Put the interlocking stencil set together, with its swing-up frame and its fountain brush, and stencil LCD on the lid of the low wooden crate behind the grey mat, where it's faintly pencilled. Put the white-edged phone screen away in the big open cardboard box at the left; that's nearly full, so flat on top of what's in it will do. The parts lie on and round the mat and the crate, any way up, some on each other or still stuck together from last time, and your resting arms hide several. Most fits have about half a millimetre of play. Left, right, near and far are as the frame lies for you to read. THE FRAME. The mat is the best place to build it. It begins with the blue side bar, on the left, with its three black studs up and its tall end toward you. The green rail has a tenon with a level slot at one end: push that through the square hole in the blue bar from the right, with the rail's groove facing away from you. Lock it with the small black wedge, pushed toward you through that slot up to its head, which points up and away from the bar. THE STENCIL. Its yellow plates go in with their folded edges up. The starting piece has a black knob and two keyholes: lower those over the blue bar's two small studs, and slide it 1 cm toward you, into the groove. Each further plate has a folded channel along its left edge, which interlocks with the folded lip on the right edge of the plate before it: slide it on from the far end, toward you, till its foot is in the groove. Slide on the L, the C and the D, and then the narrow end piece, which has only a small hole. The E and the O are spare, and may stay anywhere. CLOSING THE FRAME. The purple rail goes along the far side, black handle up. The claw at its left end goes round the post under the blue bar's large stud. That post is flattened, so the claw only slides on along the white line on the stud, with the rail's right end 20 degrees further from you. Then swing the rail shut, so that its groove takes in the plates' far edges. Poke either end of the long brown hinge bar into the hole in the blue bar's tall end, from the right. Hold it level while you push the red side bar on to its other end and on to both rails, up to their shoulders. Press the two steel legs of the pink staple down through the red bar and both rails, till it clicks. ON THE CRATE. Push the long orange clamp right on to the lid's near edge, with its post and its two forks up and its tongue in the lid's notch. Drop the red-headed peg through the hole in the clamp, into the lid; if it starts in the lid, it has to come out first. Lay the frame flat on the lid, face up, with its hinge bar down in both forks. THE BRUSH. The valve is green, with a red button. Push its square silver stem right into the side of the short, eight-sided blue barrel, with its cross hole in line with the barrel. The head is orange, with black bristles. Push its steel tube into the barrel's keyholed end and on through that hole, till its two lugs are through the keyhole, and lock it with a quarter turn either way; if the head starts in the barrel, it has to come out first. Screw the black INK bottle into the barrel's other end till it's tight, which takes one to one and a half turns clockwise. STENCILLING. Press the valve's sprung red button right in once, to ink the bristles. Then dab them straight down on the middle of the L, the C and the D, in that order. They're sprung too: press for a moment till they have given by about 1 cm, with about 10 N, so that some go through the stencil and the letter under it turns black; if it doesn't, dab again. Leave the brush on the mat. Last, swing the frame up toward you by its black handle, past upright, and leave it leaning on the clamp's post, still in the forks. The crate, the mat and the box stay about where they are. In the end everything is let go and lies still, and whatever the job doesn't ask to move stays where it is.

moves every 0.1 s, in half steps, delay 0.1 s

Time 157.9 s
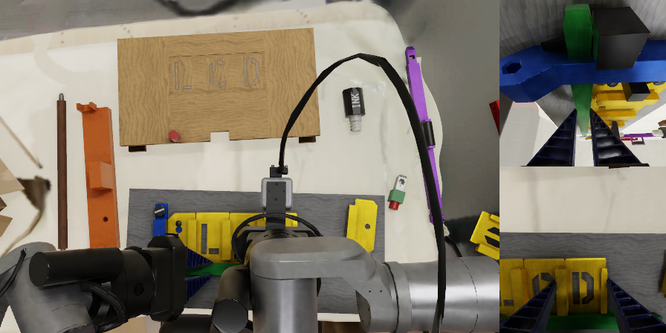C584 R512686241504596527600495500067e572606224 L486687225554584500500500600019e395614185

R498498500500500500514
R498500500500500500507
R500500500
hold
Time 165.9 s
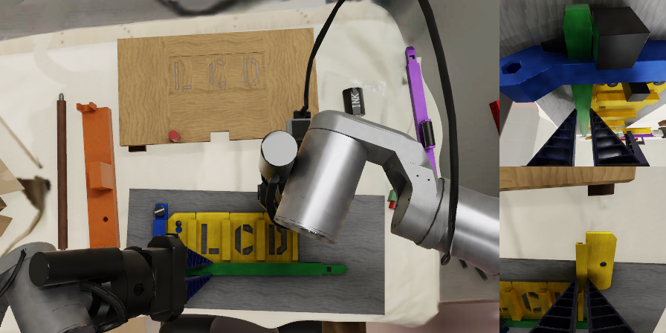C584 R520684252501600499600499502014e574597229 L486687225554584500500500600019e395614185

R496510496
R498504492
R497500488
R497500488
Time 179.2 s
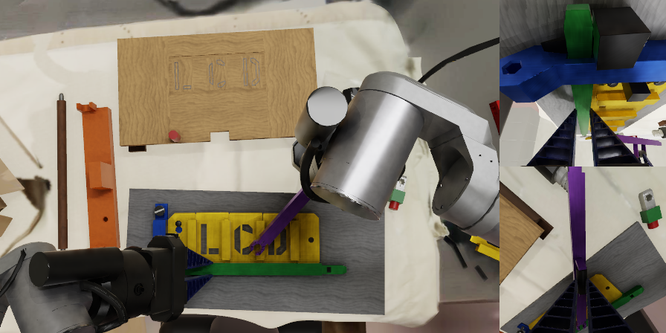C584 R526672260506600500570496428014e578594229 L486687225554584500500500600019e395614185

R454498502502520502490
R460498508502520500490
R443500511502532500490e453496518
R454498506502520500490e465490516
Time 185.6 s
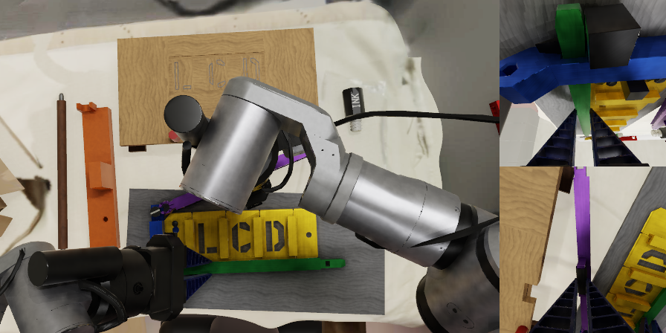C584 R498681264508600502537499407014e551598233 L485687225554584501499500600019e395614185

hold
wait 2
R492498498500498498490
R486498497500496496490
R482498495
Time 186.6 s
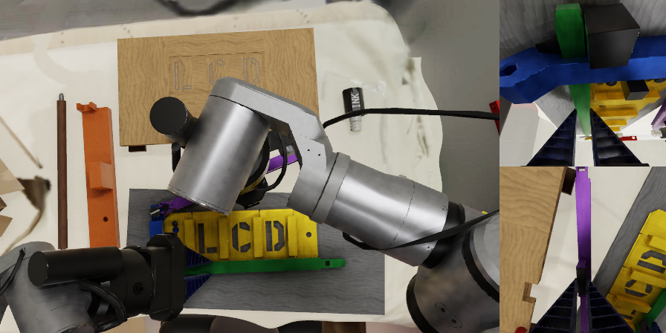C584 R497681265512599503538498408014e548597234 L485687225554584501499500600019e395614185

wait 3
R504500504
R510500506
R504500508502496498490
R496498508502494498490
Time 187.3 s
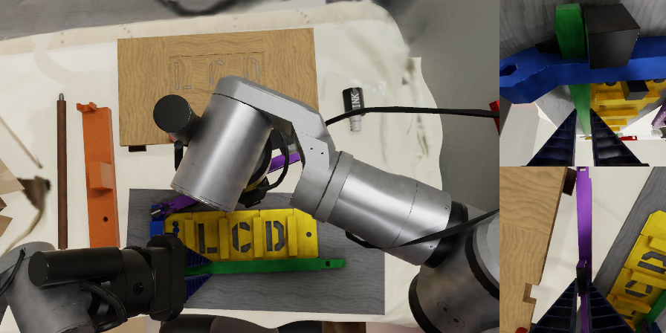C584 R498681265512599503539498408014e548597234 L485687225554584501500500600019e395614185

R490498504
R488500497
R486500495
R482500491e488490503
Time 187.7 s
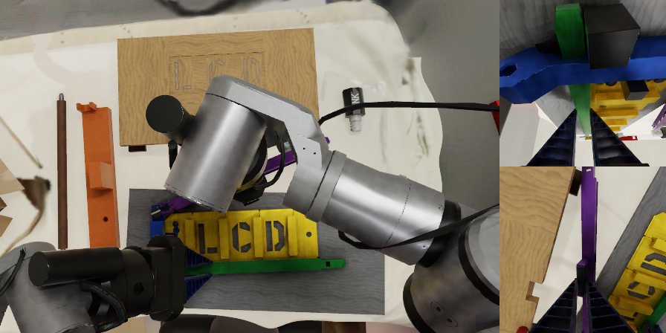C584 R497681266513599504540499409014e547596234 L486687225554584501500500600019e395614185

R479500487e486490505
R477500487
R481500489
R482500489
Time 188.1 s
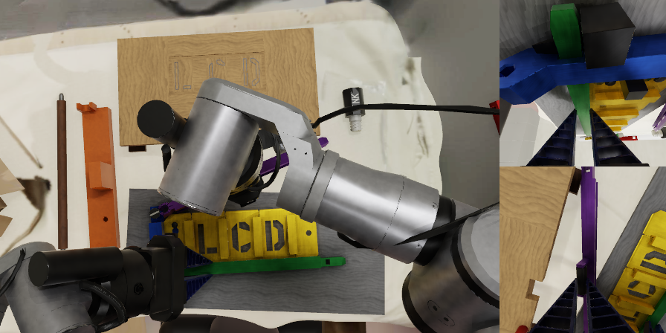C584 R496681266514599505540499408014e546595235 L485687225554584500500500600019e395614185

R482500489
R482500489
R482500489
R482500489
R482500489
R482500489
R488500493
R494500496
R494500496
R498500498500500500490
R504500502
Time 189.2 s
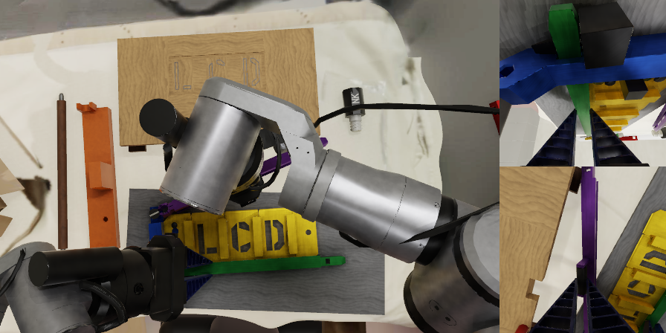C584 R496681266513599505540499408014e546595235 L486687225554584500500500600019e395614185

hold
R508500504
R514498507
R512498507
R514500509e506488506
R516500509502500498490e508486506
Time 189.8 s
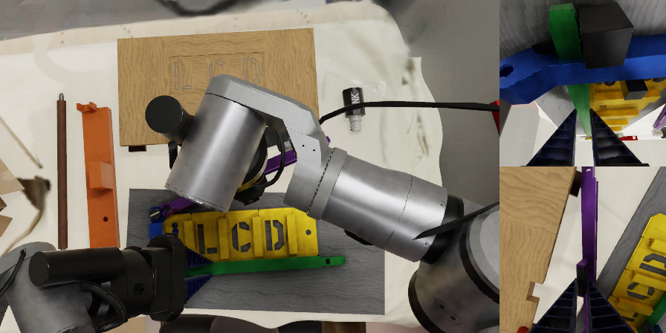C584 R497681266512599504541498409014e547594235 L486687225554584500500500600019e395614185

R517498513
R510498506
R508498506
R506498506
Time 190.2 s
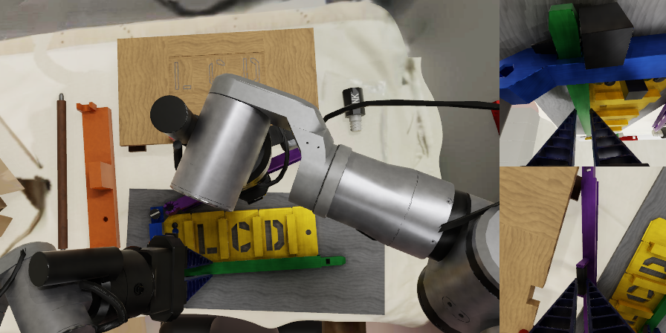C584 R499681267513599505541499409014e548593236 L486687225554584500500500600019e395614185

R506498506
R506498504
R506500504
R506500504
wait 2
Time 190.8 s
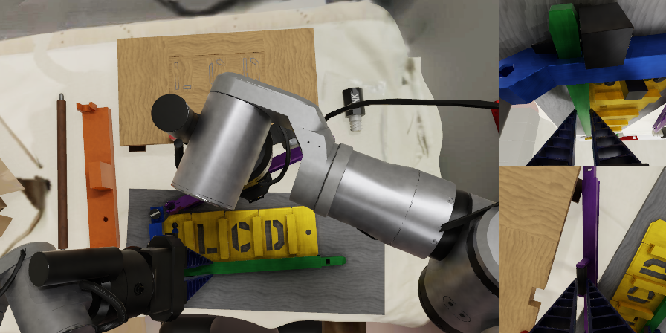C584 R499681267513599505540499409014e548593236 L486687225554584500500500600019e395614185

hold
hold
R501476482506500502490 L500500500500500500514
R502454462512500505490 L500500500500500500514
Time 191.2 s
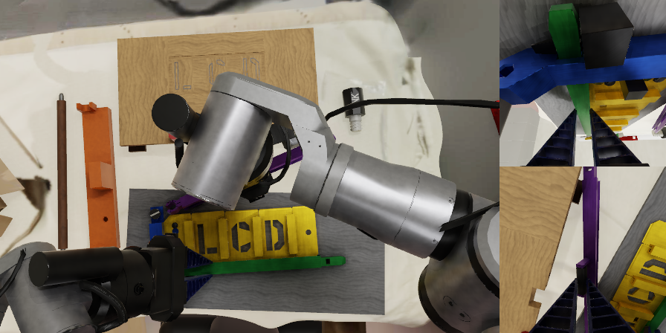C584 R500680267514599506540500408014e550593236 L486687225554584500500500600020e395614185

R496456458512496505490 L500500500500500500511
R496468454516494507490 L482478503
R500472450524494509490 L468454502
R502486466521492511490 L450452504502500508519
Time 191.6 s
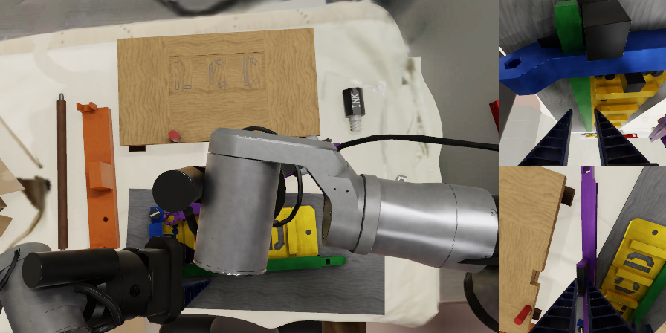C584 R501671260510598519540513409014e559591236 L484683225554584500500500600031e393612185

R499498486519492511490 L442458501501500512519
R502502498516498507490 L450466504499500512510
R499500512516496507490 L442482503499500516500
R501500530518496509490 L436494507501500518500
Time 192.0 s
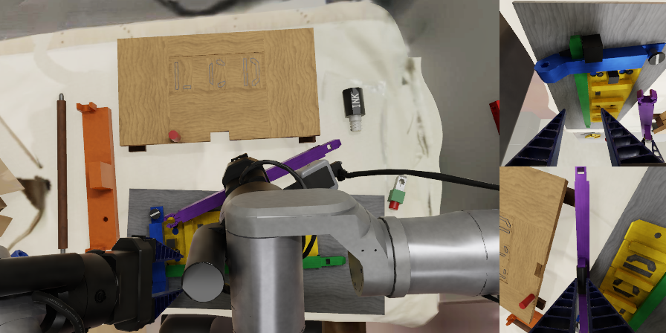C584 R501670260504594534542529414014e567593234 L473676225548588500500501600049e386604185

R503502526514498507490 L440498507501500518500e484480495
R499502512508500504490 L464498502502500510500e494492494
L472508503502498508500
R496502496 L468516502500500510500
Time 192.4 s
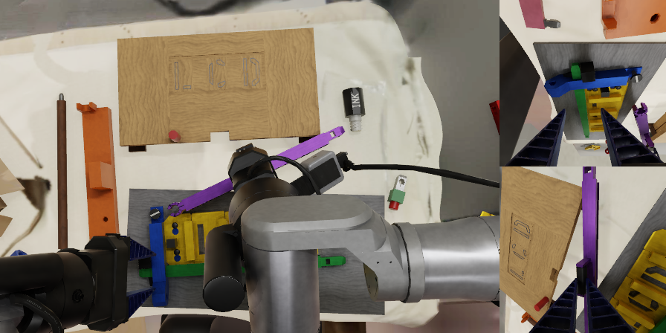C584 R502670265500591542542538418014e570593233 L464675226539592501500499600049e383600185

R496500496 L468516502500500510500
R496500496 L474512503500500508500
R496500496 L480510501
R496500496 L480510501500500506500
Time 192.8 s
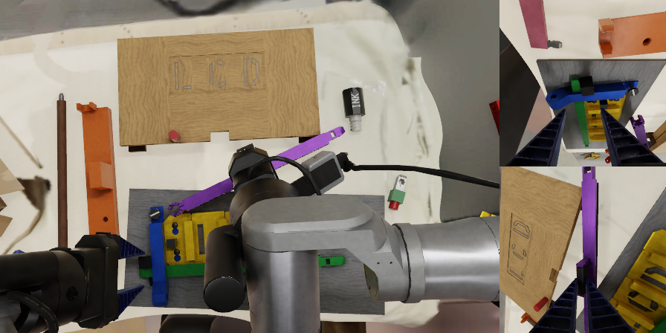C584 R502670265500591542542538418014e570593233 L459678226534594500500500600049e383599185

R496502496 L482510501
L482510501500500506500
L482508501
L486506501
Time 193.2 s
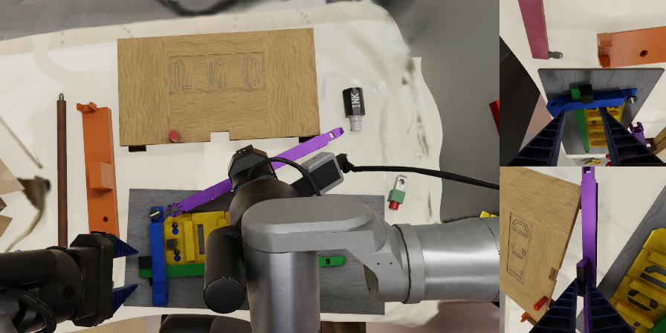C584 R502670264500591542541538417014e570593233 L457679226532595500500500600049e383599185

L490504502
L494502502
L496502502
L496502502
L496500502
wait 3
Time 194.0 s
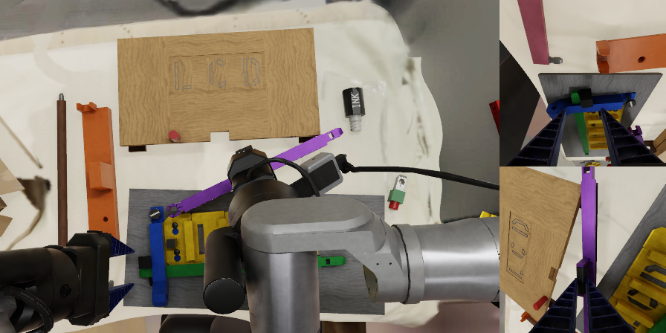C584 R502670264500591542541538417014e570593233 L455680226531595500500500600049e383599184

hold
R500510500 L504516498500494502500
R500520500 L506528496500488502500
R504520500 L510526490498490500500
R504516500 L508520496
R502514502 L508518500
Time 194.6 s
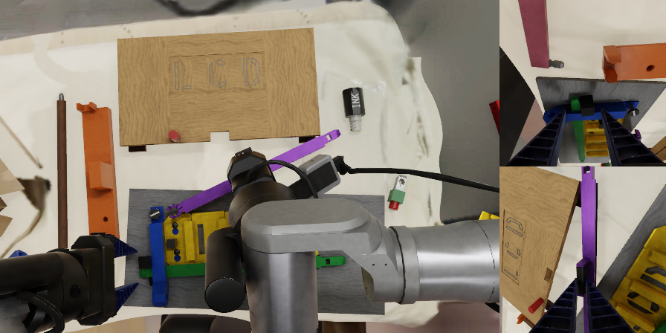C584 R501673264499591542542539418014e570595232 L456684226530595502494500600049e384601183

R502514500 L506516500
R504512502500502500490 L506514500
R504512500 L508514500
R502506500 L506508500
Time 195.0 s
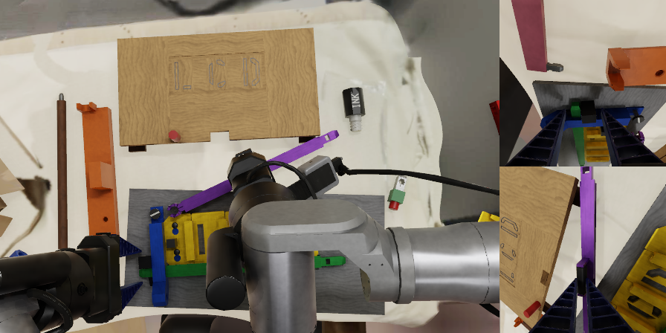C584 R501676264499591542541539417014e569596232 L457688226530595502493500600049e385604183

R502502500 L506508502
L506510502
R504500502 L504506502500500498460
R502500502 L502500502500500500460
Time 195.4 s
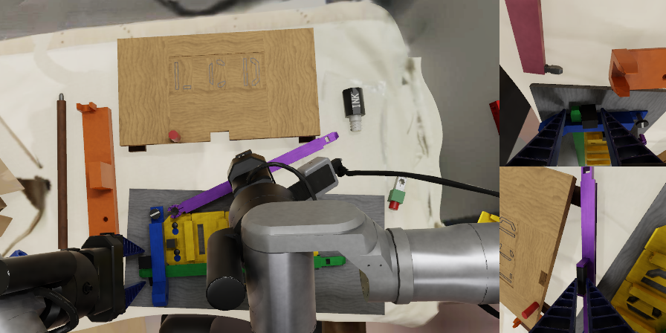C584 R501676264499591542541539417014e569596232 L458689226530595502493500600042e386605183

R502500502 L502500502500500500465
R502500502 L502500502500500500468
L502500502500500500468
L502500502500500500468
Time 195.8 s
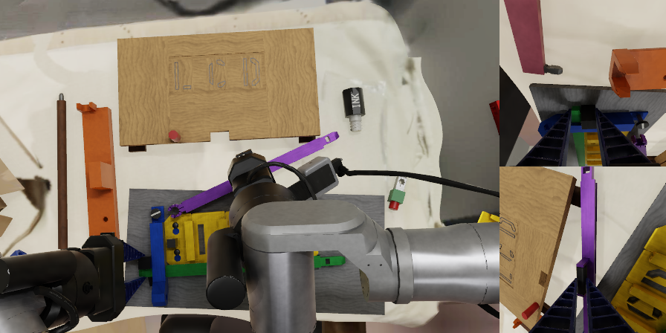C584 R502676264500591542541539417014e569596232 L458690226530595501493501600033e386605183

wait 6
R508496506500508500490
R514490511500518500490
R514492509500526500490
R510498502500530500490
R510504500500532500490
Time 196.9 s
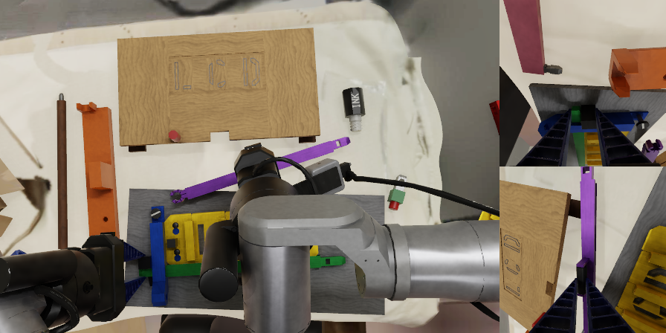C584 R504675266507591542525539411014e567597232 L458690226530595501494501600033e386605183

R510506502500532498490 L502498502502502500490
R506514500498520498490
R502518500500508500490 L502500502500504500490
R502520500
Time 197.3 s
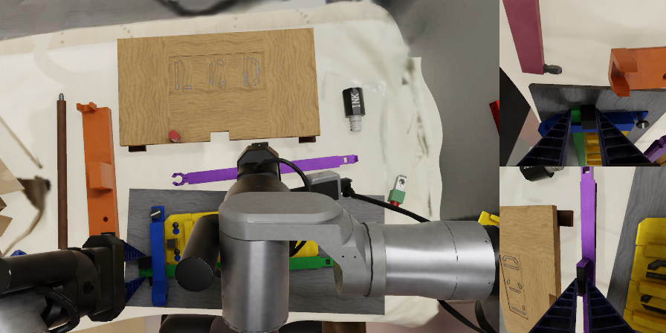C584 R506676266514591540512538408014e564599231 L458690226530595501494500600033e386605183

R500518498498502500490
R500512498
R500512498 L500500500500504500490
R500516498
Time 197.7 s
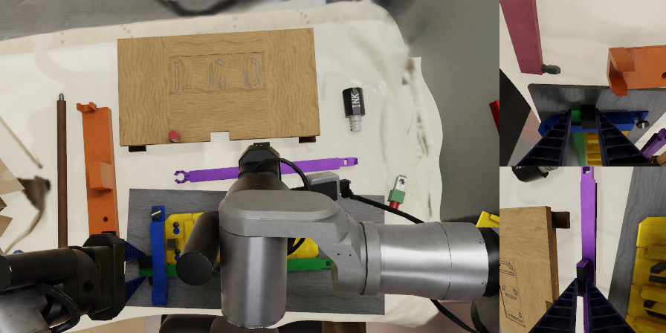C584 R506679266515591539510538408014e563600231 L458690226530595501496500600033e387605183

R500516498
R500508498 L500500498500504500490
R498504498 L500500498500506500490
hold
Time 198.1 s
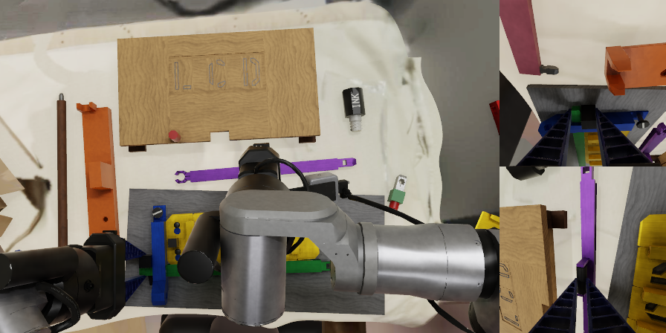C584 R506681266515591539510538408014e563601230 L458690226530595501498500600033e387605184

L500500498500506500490
hold
hold
hold
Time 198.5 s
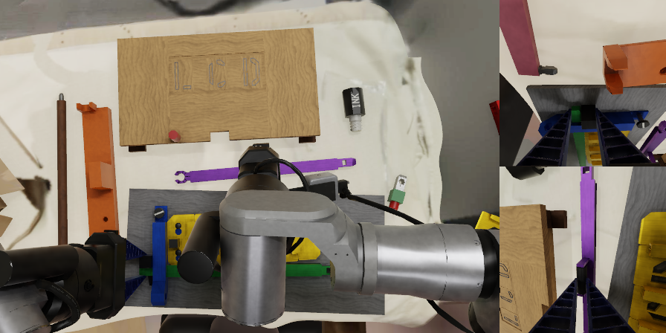C584 R506681266515591539510538408014e563601230 L458690226530595500500500600033e387605184

hold
hold
hold
hold
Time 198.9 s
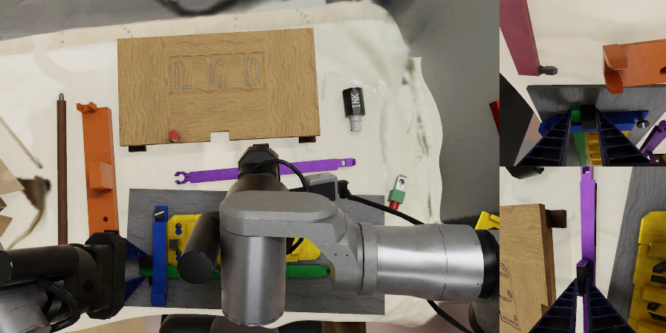C584 R506681266515591539510538408014e563601230 L458690226530595500500500600033e387605185

R500500500500502500514
R500500500500502500510
R502500500500502500507
hold
hold
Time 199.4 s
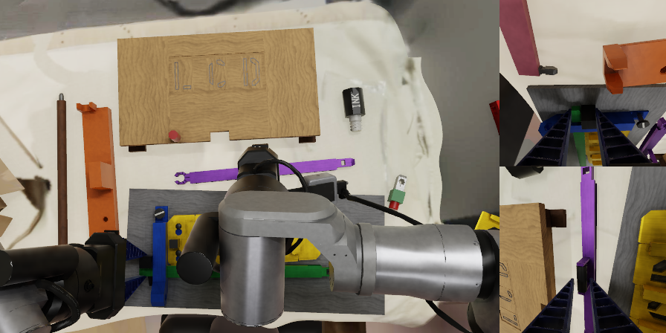C584 R506681266515591539510538408024e563601230 L458690226530595500501500600033e387605185

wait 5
R498486494
R497474488
R487456481
R487444477
R489464487495454484518
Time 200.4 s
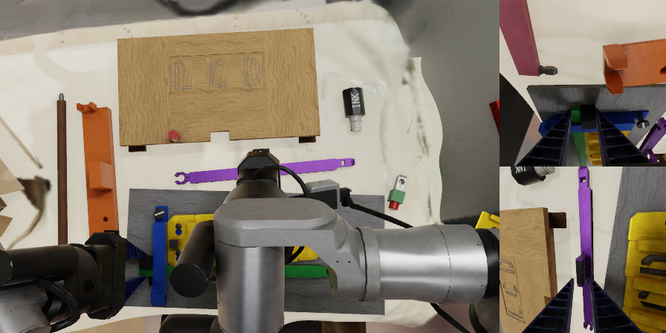C584 R506675263516591538509537408024e562599231 L458690226530595500501500600033e387605185

R494488498488412465518
R500498504486402457510
R500498504486404457500
R498498504486404459500
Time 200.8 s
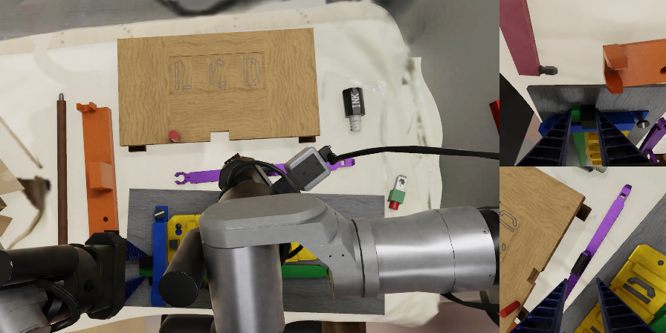C584 R505672261515591539568519429041e560591236 L458690226530595500501500600033e387605185

R496498504484402459500
R498498504486402457500
R498498502486404459500
R498498500484404459500
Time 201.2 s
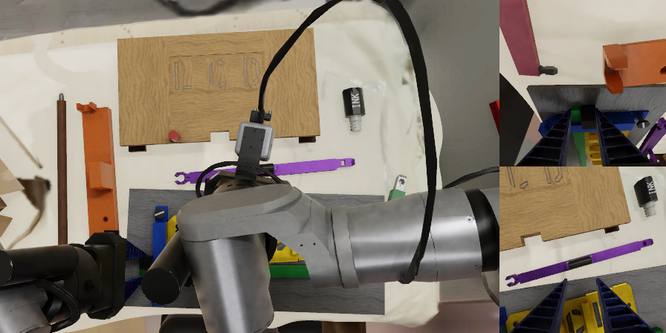C584 R505672261515591539598483503041e553582240 L458690226530595500501500600033e387605185

R498498504486402457500e474484505
R498500504486402457500e476490503
R500502500484404459500
R500498500484404459500
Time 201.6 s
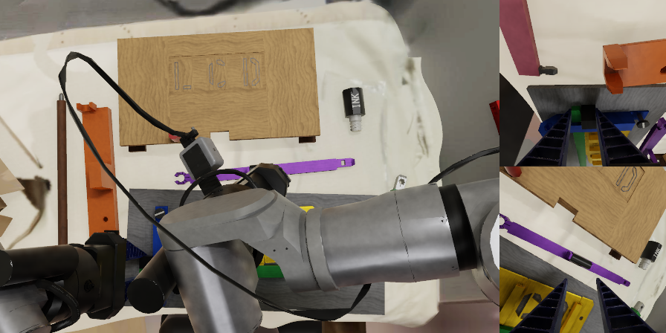C584 R505672262515591539561461569041e548577241 L458690226530595500501500600033e387605185

R500498500486402457500
R490504500483436483500
R484508501478472507500e540504502
R484506509477482515500e552508500
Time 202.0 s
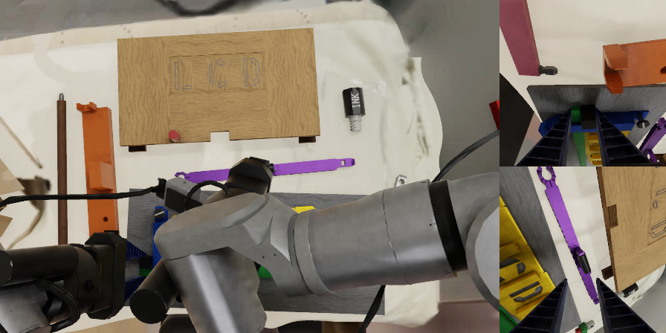C584 R504673262511593535516464592041e546573242 L458690226530595500501500600033e387605185

R480510503475484517500
R482508505477484517500
R482508507479484517500
R484508505481484517500
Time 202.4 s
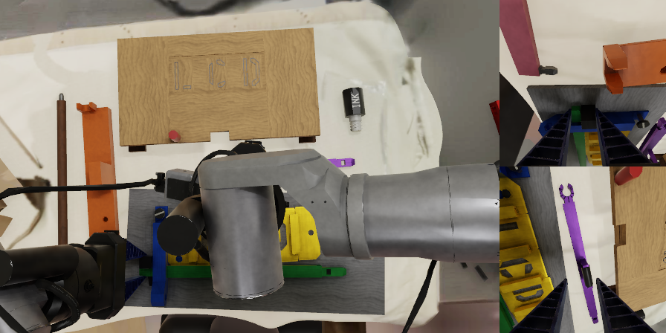C584 R500675263495598516504484599041e556575242 L458690226530595500501500600033e387605185

R486508505483486515500
R490506506487490511500
R488504505487490511500
R486506505485488513500
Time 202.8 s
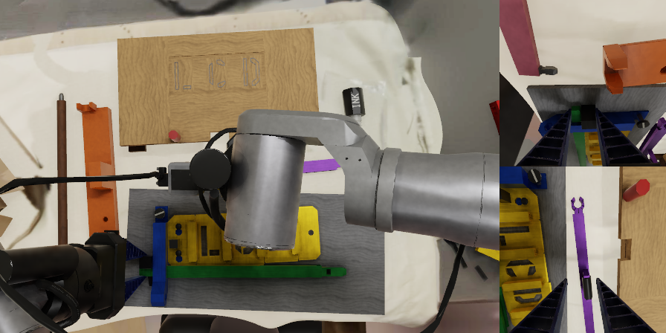C584 R497676263485599506496494600041e559576241 L458690226530595500501500600033e387605185

R490506508487490513500
R494502506494496508500
hold
hold
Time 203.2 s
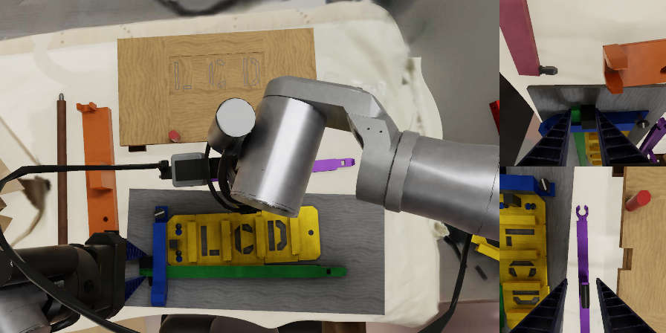C584 R496677264479598498491500600041e560579240 L458690226530595500501500600033e387605185

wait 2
R492520500
R488536501496498500500
R492536502
R496528504
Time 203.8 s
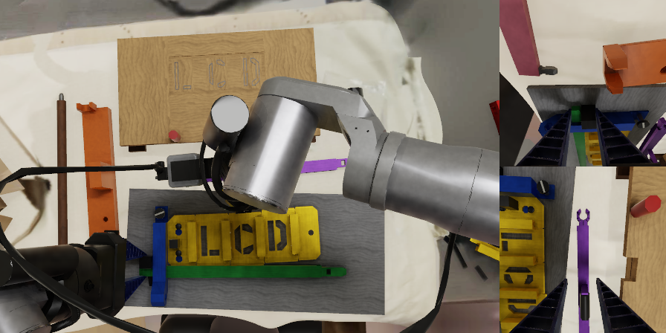C584 R494681264478598496490502599041e558581240 L458690226530595500501500600033e387605185

R498526500
R498522498
R498518500
R498516500
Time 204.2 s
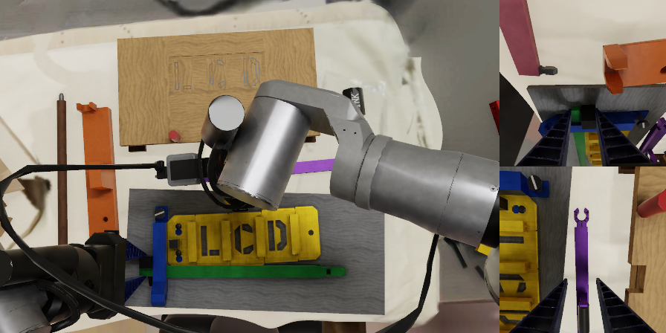C584 R493685264478598496490502600041e555584239 L458690226530595500501500600033e387605185

R500516500
R500512500
R498510500
R498512500
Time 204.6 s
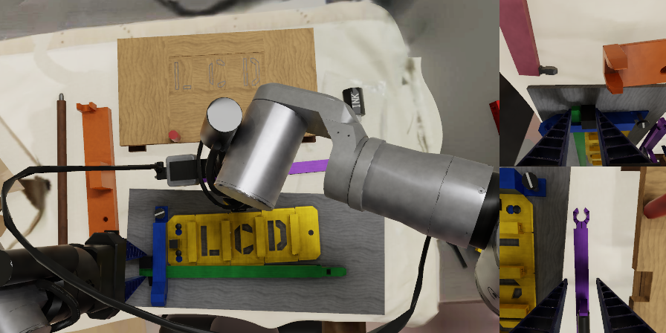C584 R492688264478598496491502600041e554586239 L458690226530595500501500600033e387605185

R500508498500500500460
R502504498500500500460
R502502500500500500474
R502502500500500500482
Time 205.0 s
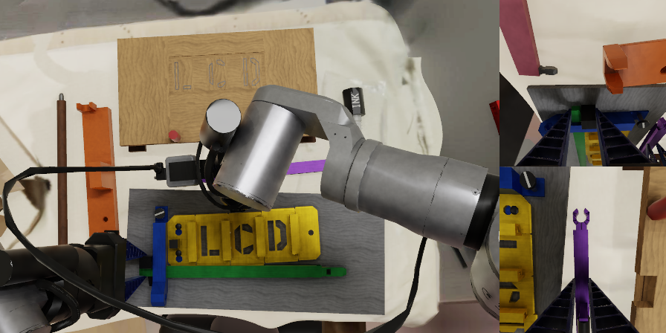C584 R492689264478598496491502600019e554586239 L458690226530595500501500600033e387605185

R502502500500500500482
R502502500500500500482
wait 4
R500478494500494498490
R498454490500488498490
R491460484502478498490
R487480479502474498490
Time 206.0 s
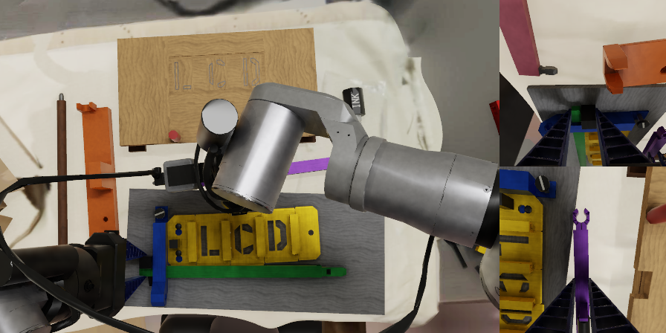C584 R492684263479598494485503599019e554584239 L458690226530595500501500600033e387605185

R491492476502478498490
R495494488502488500490
R496502492500490500490
R498508494500490498490
